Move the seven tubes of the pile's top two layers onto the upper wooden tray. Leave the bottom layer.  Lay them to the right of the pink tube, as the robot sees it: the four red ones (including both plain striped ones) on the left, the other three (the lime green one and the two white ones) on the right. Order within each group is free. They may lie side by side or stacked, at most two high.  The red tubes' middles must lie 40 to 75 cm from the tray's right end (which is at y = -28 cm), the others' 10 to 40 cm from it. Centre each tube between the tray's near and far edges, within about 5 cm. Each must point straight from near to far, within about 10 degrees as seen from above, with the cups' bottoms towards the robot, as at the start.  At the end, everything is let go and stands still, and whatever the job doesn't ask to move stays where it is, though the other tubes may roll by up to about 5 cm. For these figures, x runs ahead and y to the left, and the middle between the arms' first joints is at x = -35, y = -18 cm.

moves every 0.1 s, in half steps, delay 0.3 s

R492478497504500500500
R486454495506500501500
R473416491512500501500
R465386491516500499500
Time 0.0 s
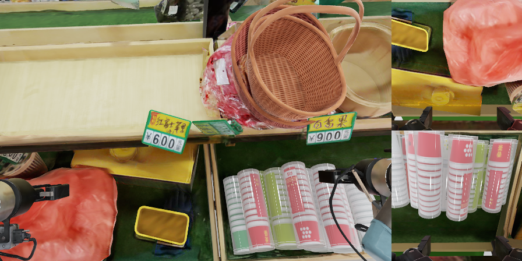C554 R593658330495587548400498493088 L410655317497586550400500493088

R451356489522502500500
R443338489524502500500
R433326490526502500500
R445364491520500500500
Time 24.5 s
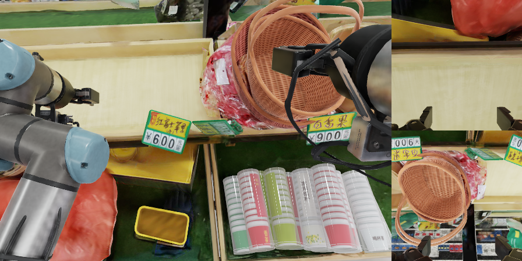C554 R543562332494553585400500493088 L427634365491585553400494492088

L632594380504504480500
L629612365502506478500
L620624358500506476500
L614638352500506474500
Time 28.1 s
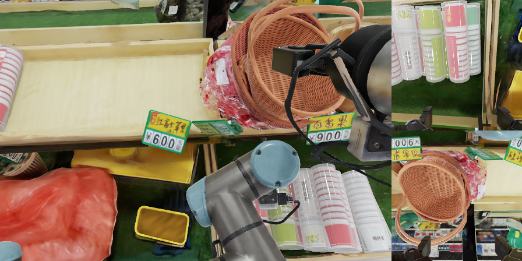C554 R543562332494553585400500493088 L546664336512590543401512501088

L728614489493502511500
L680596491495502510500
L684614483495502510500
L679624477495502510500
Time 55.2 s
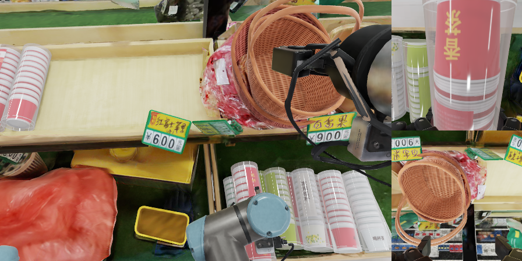C554 R543562332494553585400500493088 L540690316510593534401513494077

L387368465505500488490
L378364471505500488490
L406394479505500490490
L401394487505500490490
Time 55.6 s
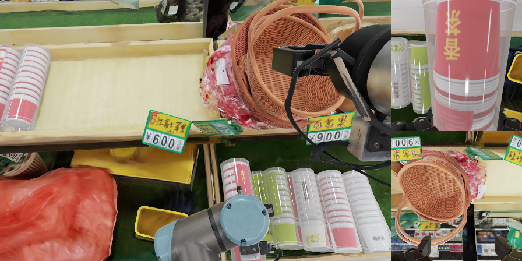C554 R543562332494553585400500493088 L530676311515592535402518494077

L394394492505500492490
L380386499507500493490
L369378504507500493490
L395404504505500492490
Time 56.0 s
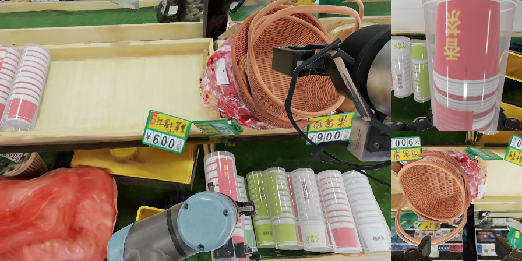C554 R543562332494553585400500493088 L518661308519591537403522495077

L391404510505500494490
L386404514505500494490
L374396520507500495490
L361390525507500495490
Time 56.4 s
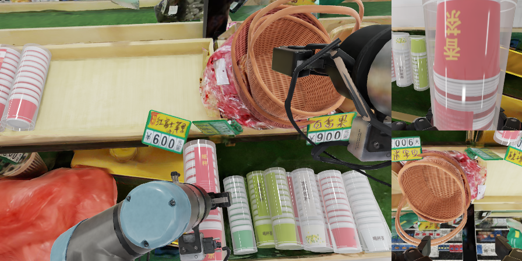C554 R543562332494553585400500493088 L504648308521590539403525496077

L389414522506500497490
L393420522506500497490
L397424525506500497490
L422442519
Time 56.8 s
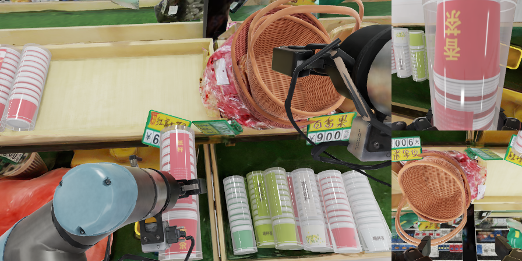C554 R543562332494553585400500493088 L488635311524588541404528496077

L445460513
L467476507
L482488502
L490494501
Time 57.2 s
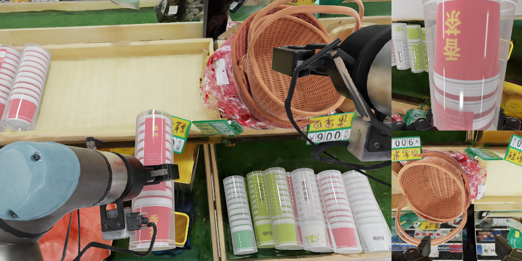C554 R543562332494553585400500493088 L479628313525587543404529497077

L494496501
L494498499
L496498500
L496498500
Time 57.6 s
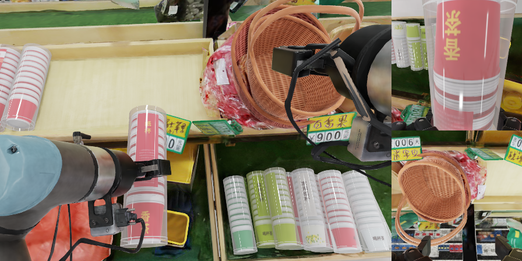C554 R543562332494553585400500493088 L476626314525587543404529497077

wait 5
L497498508
L493494533502500504490
L485488571503498508490
L473484622505498514490
L450484674504496518490
L417490723506496523490
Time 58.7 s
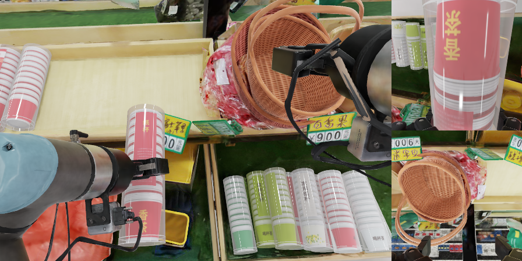C554 R543562332494553585400500493088 L475625315525587544404529497077

L375500766506496527490
L390506715504496520490
L350520733504496522490
L382518668502498516490
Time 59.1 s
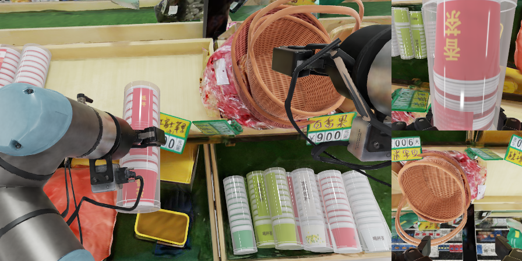C554 R543562332494553585400500493088 L470623333518587546402522496077

L335532694502498518490
L284548709500498520490
L315542670501498516490
L273556676498498518490
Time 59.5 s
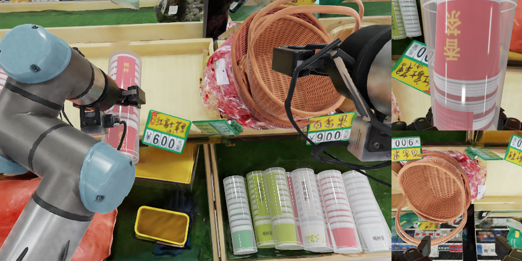C554 R543562332494553585400500493088 L454624360509588547401513495077

L328544623499498514490
L295554626499498514490
L278562616499498516490
L321550590499498512490
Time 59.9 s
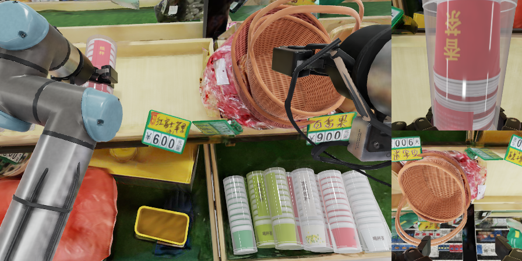C554 R543562332494553585400500493088 L428630384501588547400505494077

L326552576499498512490
L364542556499498508490
L404530537
L440520522
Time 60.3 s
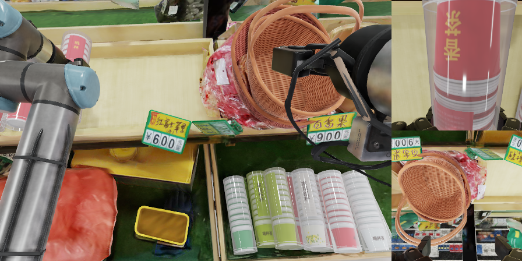C554 R543562332494553585400500493088 L407635395496588547400499493077

L469512513
L485506509
L493504505
L498502504
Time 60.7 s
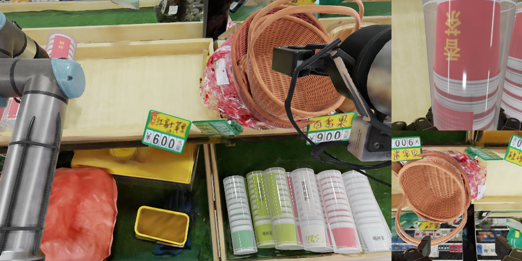C554 R543562332494553585400500493088 L394639400494588547400497493077

L500502504
hold
L500504502
L500504502
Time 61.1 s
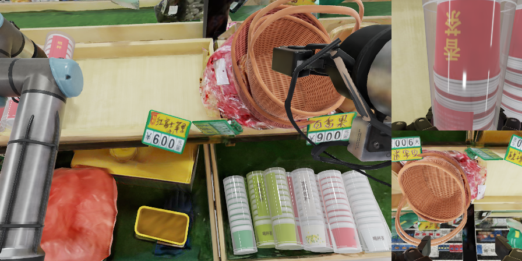C554 R543562332494553585400500493088 L393639401493588547400497493077

L500504502
L502504502
L502504502
L502504502
L502504502
L502504502
L502504502
L502504502
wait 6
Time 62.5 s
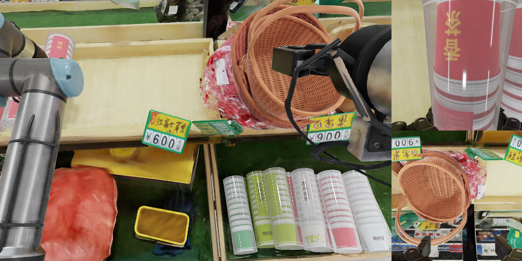C554 R543562332494553585400500493088 L393640401494588547400497493077

L494508499499498514490
L490518499497496528490
L484528501496494540490
L482530500498492548490
L480532500497490552490
L482534500497490554490
L482532500497490550490
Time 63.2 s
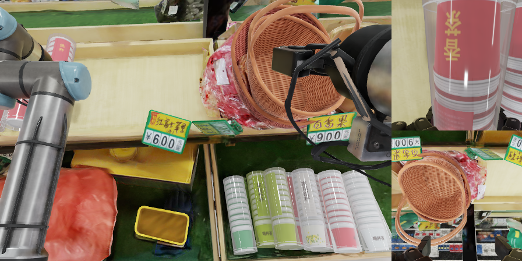C554 R543562332494553585400500493088 L392643401485588545401487491077

L484528499498492548490
L486522499498494540490
L488518499499494534490
L492510499500496522490
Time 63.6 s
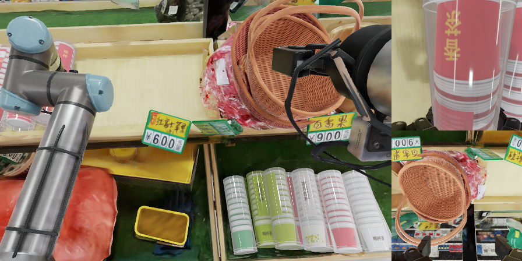C554 R543562332494553585400500493088 L389648402462582543408464488077

L494504499501498514490
L496502498501498508514
L498500498500500504512
L498500498500500502512
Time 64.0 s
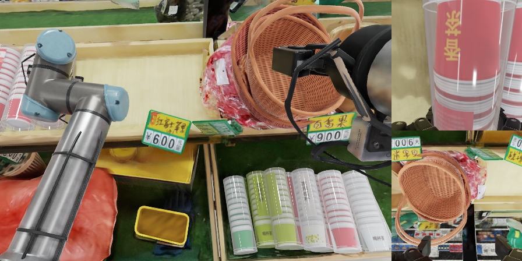C554 R543562332494553585400500493088 L388650402452577542413453486077

L498500498500500500512
L498500498500500500509
hold
hold
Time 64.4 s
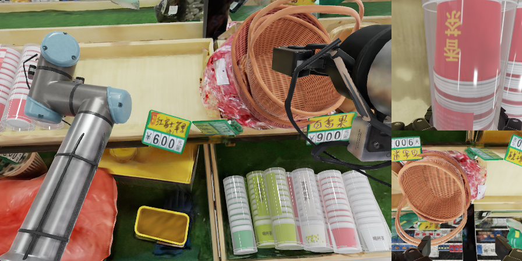C554 R543562332494553585400500493088 L388650402450576542414451486088

hold
hold
hold
hold
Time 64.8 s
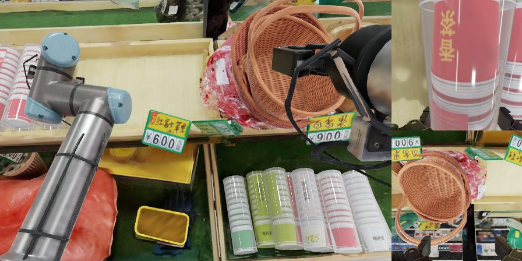C554 R543562332494553585400500493088 L388650402450576542414451486088

hold
L508484497
L518468496
L533444491
L547420488
L557406467500500496500
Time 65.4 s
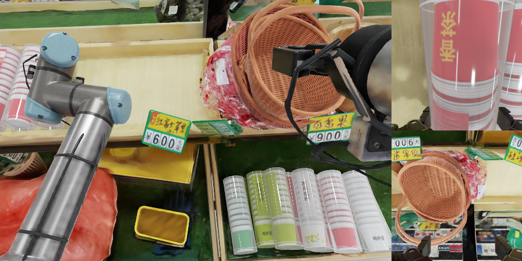C554 R543562332494553585400500493088 L388649401450576542414451486088

L561396445501502492500
L562394419501502488500
L559396401501504484500
L552406394502504482500
